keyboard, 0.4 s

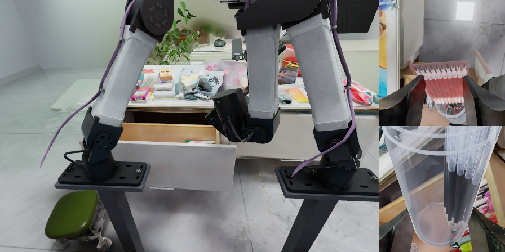R 85 345 580, 2 23 97, 71 69 -17, 51. L 214 207 600, 53 85 3, -1 4 -100, 37. Camera 819, -2 54 84, 100 4 0

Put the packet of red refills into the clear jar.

R> a1 r1 x14 L> a7 r6 s1 i1 l2 x15
